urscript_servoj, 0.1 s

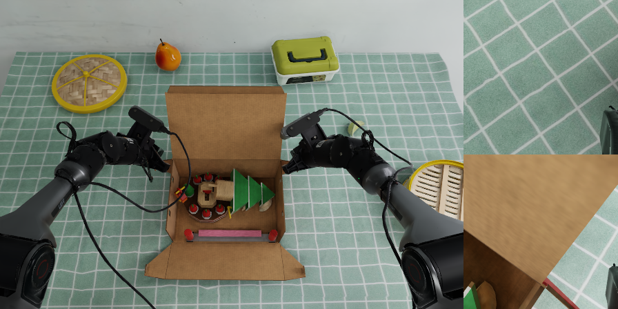R joints 12 100 -65 23 30 -38, 409 -161 92, 44 30 -85, 56 -83 0, 0. L joints -10 100 -66 -27 32 45, 414 173 92, 43 -31 -85, -58 -81 0, 0. Camera 0 -3 851, 47 0 -88, 0 -100 0
servoj([0.2180, 1.7525, -1.1297, 0.4019, 0.5183, -0.6666]) # right
rq_move(255) # right
servoj([-0.1719, 1.7463, -1.1528, -0.4682, 0.5578, 0.7878]) # left
rq_move(255) # left

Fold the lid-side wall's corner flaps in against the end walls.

servoj([0.2272, 1.6974, -1.0452, 0.4345, 0.4783, -0.7000]) # right
servoj([-0.1836, 1.6969, -1.0734, -0.5014, 0.5208, 0.8173]) # left
